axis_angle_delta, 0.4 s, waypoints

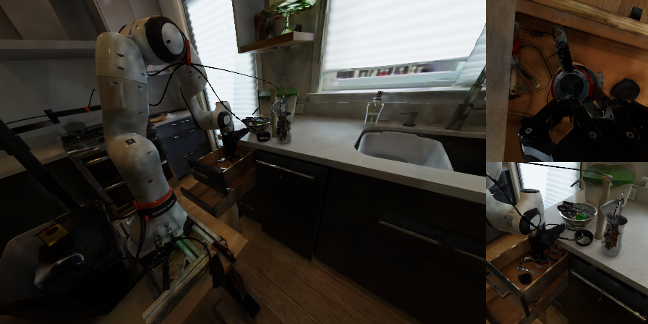R 493 110 -88, -2 0 -100, -97 -24 2, 28. Camera -85 -565 384, 61 61 -50, 64 -75 -13

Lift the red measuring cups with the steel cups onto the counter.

position: 0.1 -0.1 -1.1; rotation: -0.12 -0.69 -0.72 1.9; gripper: 2.9
